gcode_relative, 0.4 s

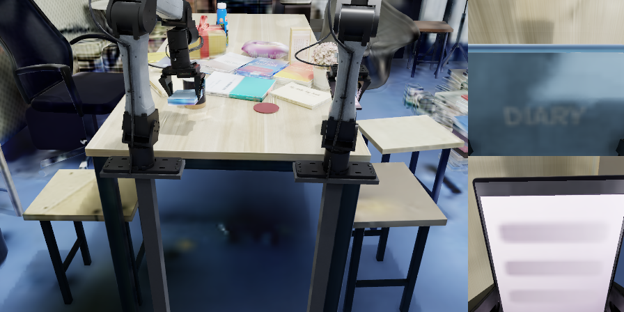R 256 -312 110, 2 -2 -100, -1 -100 2, 72. L 246 171 107, -11 -8 -99, -10 -99 9, 81. Camera -930 -32 580, 87 4 -50, 5 -100 0

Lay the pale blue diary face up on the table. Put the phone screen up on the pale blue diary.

T1 G91 G1 X-4.3 Y30.6 Z3.5 A0.2 B0.2 C0.3 S57.8
T2 G91 G1 X-10.0 Y-46.2 Z-5.2 A-1.5 B1.2 C1.0 S65.9
